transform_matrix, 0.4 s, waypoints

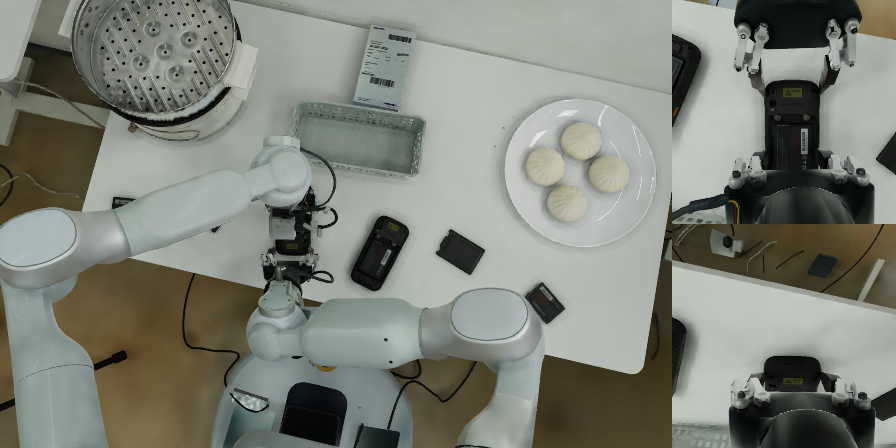R 403 113 19, 51 10 -86, -18 98 0, 70. L 475 125 34, -4 0 -100, -18 98 0, 59. Camera 317 -4 1233, 12 3 -99, 22 -98 -1
right matrix: -0.841 -0.184 0.508 0.403 -0.158 0.983 0.096 0.113 -0.517 0.000 -0.856 0.019; gripper: 0.070
left matrix: -0.983 -0.182 -0.036 0.475 -0.182 0.983 -0.002 0.125 0.036 0.004 -0.999 0.034; gripper: 0.059

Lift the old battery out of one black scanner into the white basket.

right matrix: -0.842 -0.184 0.508 0.402 -0.157 0.983 0.096 0.113 -0.517 0.001 -0.856 0.019; gripper: 0.060
left matrix: -0.982 -0.183 -0.036 0.477 -0.183 0.983 -0.001 0.126 0.036 0.005 -0.999 0.028; gripper: 0.058
